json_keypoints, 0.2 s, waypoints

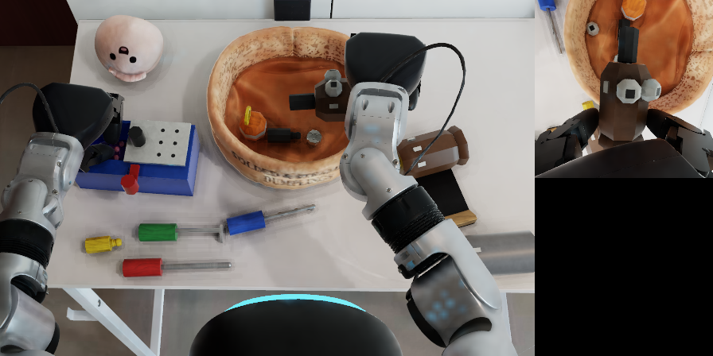R 430 -77 116, 10 5 -99, 99 11 10, 48, tips -17 56 129, -18 113 126, -50 44 58. L 394 244 51, 4 -8 -100, 95 -31 7, 4, tips 6 79 119, 8 89 125, 46 41 54. Camera 1 3 849, 40 4 -92, 3 -100 -3
{"right": {"points": [417.9, -83.7, 235.5, 396.2, -81.1, 112.7, 463.2, -73.6, 119.7], "thumb": [-17.0, 55.6, 128.6], "index": [-18.4, 112.9, 126.1], "middle": [-50.2, 43.9, 58.4]}, "left": {"points": [389.0, 254.3, 170.5, 405.3, 240.6, 51.8, 382.8, 247.8, 50.2], "thumb": [5.6, 79.1, 119.1], "index": [7.9, 89.5, 125.2], "middle": [46.1, 40.8, 54.3]}}

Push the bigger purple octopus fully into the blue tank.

{"right": {"points": [417.9, -83.8, 235.5, 419.9, -78.5, 115.2, 439.7, -76.3, 117.3], "thumb": [-17.0, 55.9, 128.6], "index": [-18.4, 113.1, 126.1], "middle": [-50.2, 43.9, 58.3]}, "left": {"points": [389.4, 250.0, 172.4, 405.1, 237.0, 53.7, 385.1, 243.4, 52.2], "thumb": [5.8, 78.3, 119.5], "index": [8.2, 90.3, 125.7]}}
